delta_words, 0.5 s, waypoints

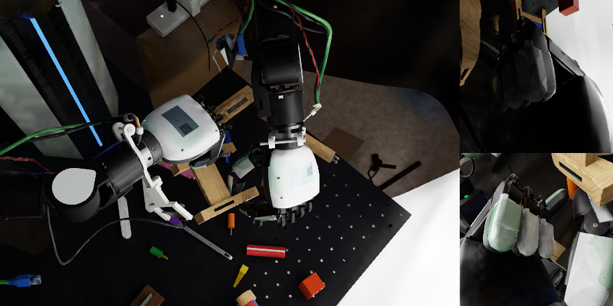R -64 721 343, -7 79 61, -84 28 -47, 7, tips 39 87 67, 39 56 71, 24 75 5, 40 72 -8, 55 70 -20. L 15 773 259, -78 58 -26, 47 27 -84, 14, tips 19 -91 79, 18 -50 80, 14 -73 18, 31 -73 7, 48 -74 -3. Camera 913, 0 91 41, 100 0 0

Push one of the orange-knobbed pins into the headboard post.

R right 1 down 1 near 2 tipaway 0 open 19t500506502i500496502 L left 2 away 1 tipaway 0 close 14t500500500i500500500
